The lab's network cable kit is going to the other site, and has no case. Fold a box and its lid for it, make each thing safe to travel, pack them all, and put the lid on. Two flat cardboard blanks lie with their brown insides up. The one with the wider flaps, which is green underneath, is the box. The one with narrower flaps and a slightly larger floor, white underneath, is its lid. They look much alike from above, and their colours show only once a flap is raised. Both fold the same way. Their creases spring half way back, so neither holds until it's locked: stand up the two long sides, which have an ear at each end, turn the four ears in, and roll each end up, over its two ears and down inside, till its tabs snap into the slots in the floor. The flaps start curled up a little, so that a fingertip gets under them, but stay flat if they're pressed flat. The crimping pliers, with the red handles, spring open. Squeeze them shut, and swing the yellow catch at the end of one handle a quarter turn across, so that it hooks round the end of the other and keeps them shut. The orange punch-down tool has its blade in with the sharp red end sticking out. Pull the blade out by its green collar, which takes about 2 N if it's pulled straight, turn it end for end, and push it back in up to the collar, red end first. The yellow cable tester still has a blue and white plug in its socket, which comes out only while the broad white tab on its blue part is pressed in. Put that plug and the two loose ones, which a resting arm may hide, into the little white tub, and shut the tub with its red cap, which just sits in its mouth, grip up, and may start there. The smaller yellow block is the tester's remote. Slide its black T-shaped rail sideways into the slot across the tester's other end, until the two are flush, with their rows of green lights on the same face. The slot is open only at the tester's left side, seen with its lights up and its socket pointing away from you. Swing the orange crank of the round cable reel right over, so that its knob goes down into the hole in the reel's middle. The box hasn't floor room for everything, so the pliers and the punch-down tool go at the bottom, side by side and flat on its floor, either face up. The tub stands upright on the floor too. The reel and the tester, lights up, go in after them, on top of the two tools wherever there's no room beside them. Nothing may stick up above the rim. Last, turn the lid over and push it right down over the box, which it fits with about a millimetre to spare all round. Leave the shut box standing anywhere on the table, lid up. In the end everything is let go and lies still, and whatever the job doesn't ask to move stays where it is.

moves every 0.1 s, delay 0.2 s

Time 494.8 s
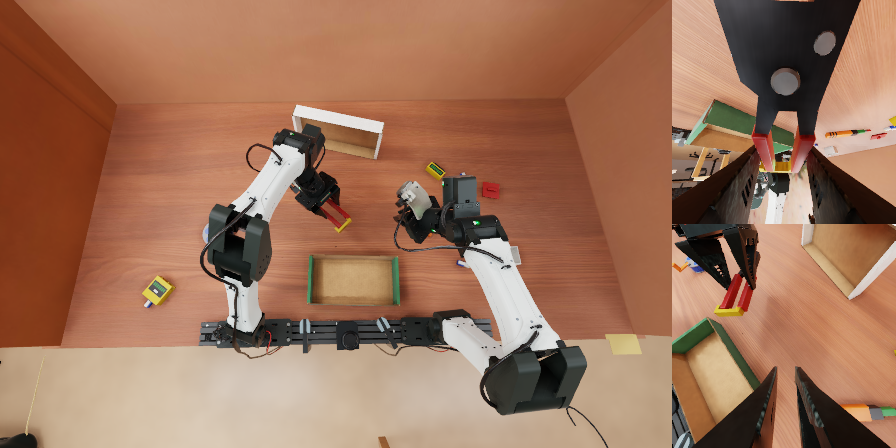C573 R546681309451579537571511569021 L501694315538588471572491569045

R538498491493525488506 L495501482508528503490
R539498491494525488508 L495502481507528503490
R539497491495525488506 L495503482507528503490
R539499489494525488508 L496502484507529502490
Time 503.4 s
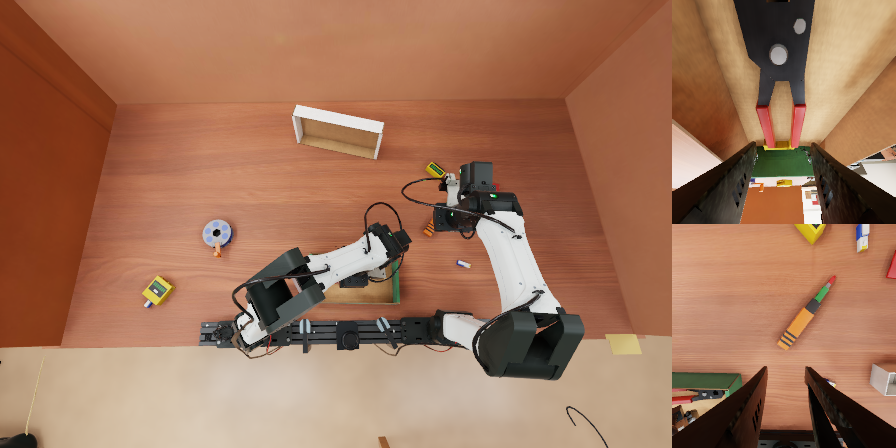C573 R575690310498598521600503493039 L506708276463593493508496400056

R519504518494519501500 L487462511507488491500
R521504521493522501500 L474474512509482490500
R523506524493524501500 L465483510509478490500
R524508525493525500500 L465488509509477490500
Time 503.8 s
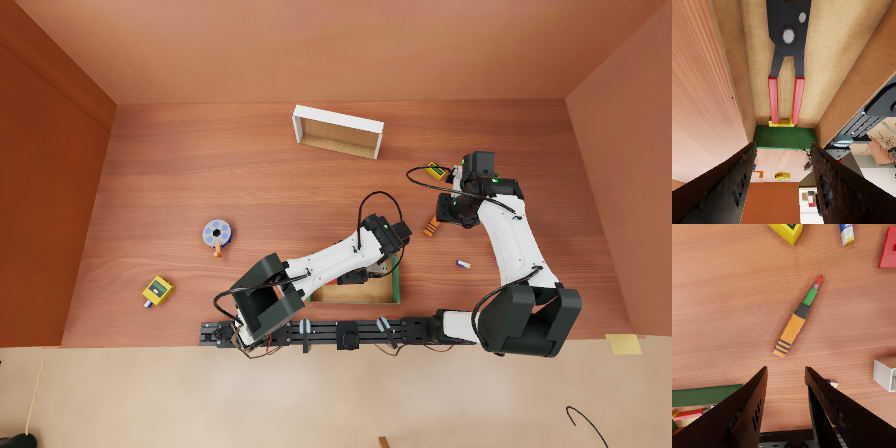C573 R579692314500599515598504479039 L504698278467594494514498401056

R524509525493525500500 L467490509510477489495
R525510526493525501500 L467490509510477489495
R525515530495523501500 L469490508509478489500
R525519532496521501500 L471490508508479489500
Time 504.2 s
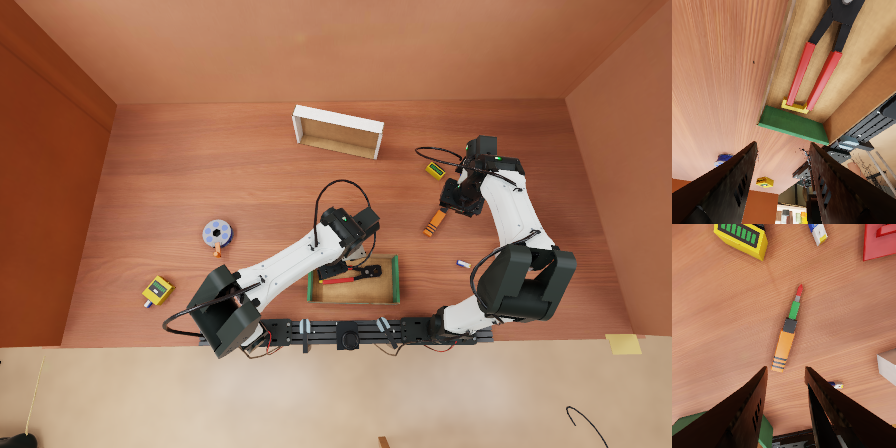C573 R584695322501600507591502458039 L492695282478597497537505407053

R520516524497515501500 L480493505505484492500
R515508514498510500500 L479493505506483491500
R510501507499506500500 L476494506507481490500
R508498504500504500500 L470491508509479489495
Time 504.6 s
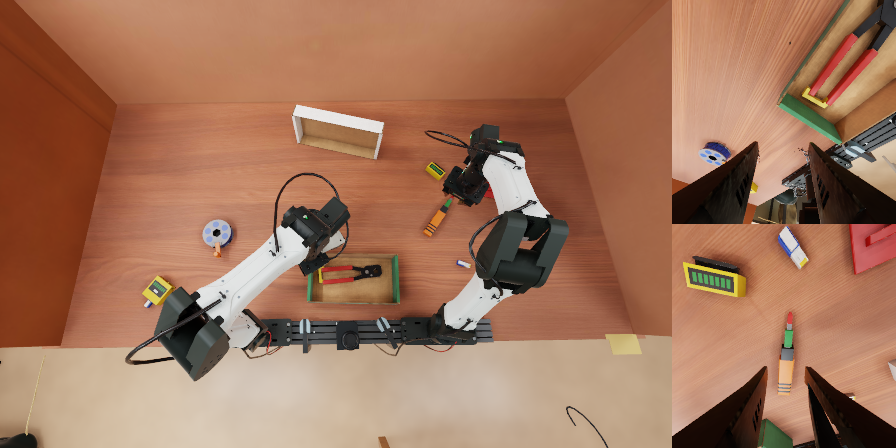C573 R589701331501600502581500442039 L482693285487599502557509418052

R508500503499503500500 L470490509509478488495
R508501502 L470491509509479488500
R508501502 L470493508509479488500
R508501502 L471493508509480488500
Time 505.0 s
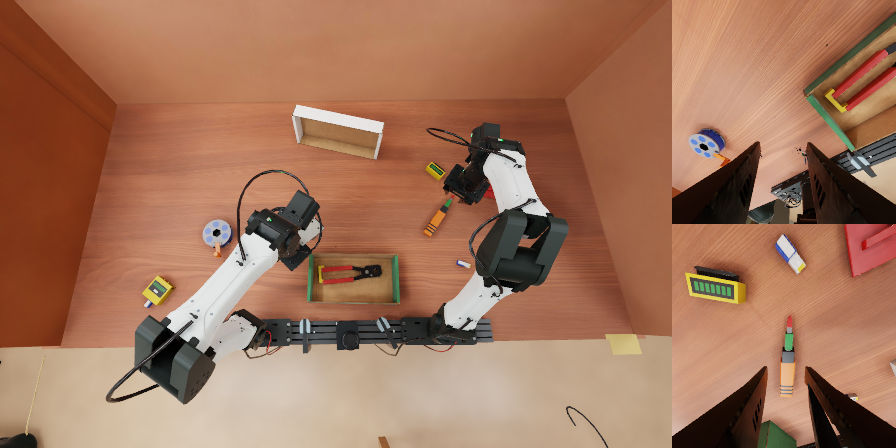C573 R589701332501600503580501440039 L471690289495599511576510436048

R508501502 L471492508509481489500
R508501502 L473492507509483489494
R508501502 L477493506508485490494
R508501502 L483495504507489491500
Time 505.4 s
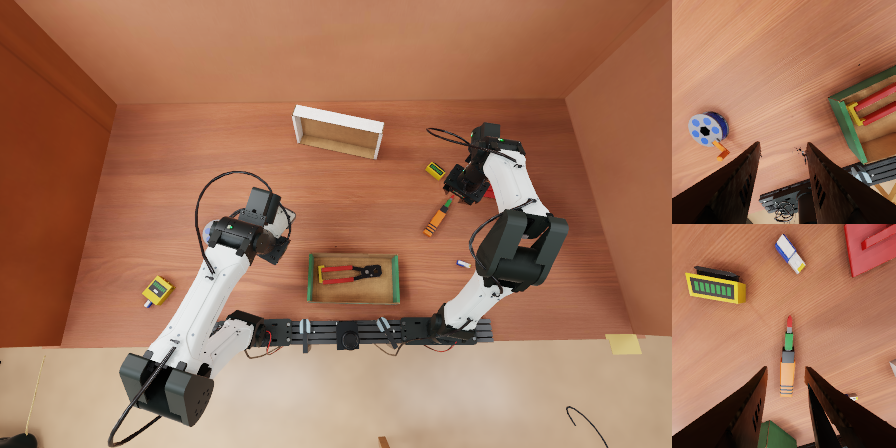C573 R589701332501600503580501440039 L461688293501598520589509454046

R506502501 L487496504506492492500
R504501501 L490496503505494493500
L492496502504495494500
L494496502504496495500
